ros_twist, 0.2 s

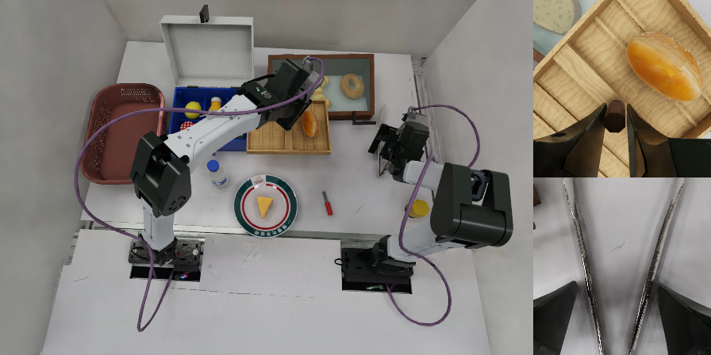R 375 -381 22, 73 -24 -64, -31 -95 0, 83. L 385 -37 156, 47 -42 -78, -67 -74 0, 18. Camera -26 25 839, 31 0 -95, 5 -100 2

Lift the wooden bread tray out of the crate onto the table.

right_twist: {linear: {x: -0.151, y: 0.008, z: 0.110}, angular: {x: 0.06, y: 0.35, z: -0.13}}
right_gripper: {position: 0.084}
left_twist: {linear: {x: -0.054, y: -0.124, z: -0.019}, angular: {x: 0.00, y: 0.00, z: 0.00}}
left_gripper: {position: 0.000}
